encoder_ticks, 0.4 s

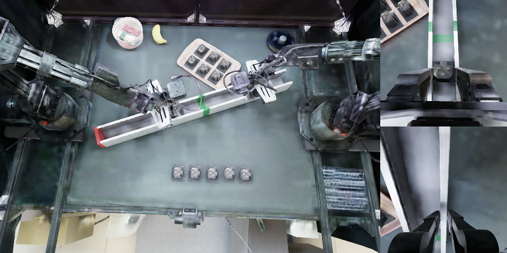R joints -24 -8 47 20 39 -59, 79 -179 62, -11 28 -95, -93 -36 0, 8. L joints -4 3 38 40 22 -58, 18 59 76, 21 -52 -83, -94 -33 -3, 32. Camera -270 -1 813, 30 2 -96, 4 -100 -1
1769,1953,2582,2276,2495,1373,8,1998,2083,2484,2504,2302,1387,32

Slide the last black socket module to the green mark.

1769,1953,2582,2275,2496,1373,0,2009,2111,2448,2483,2306,1427,22
